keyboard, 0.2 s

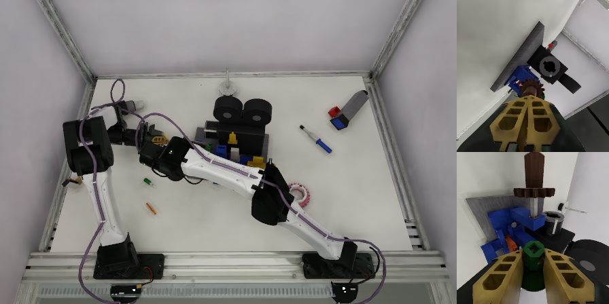R -101 832 473, 26 70 67, 8 -71 70, 24. L -225 884 547, 97 25 1, 19 -77 61, 0. Camera 966, -2 87 49, 100 2 0

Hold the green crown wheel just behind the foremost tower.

R> x24
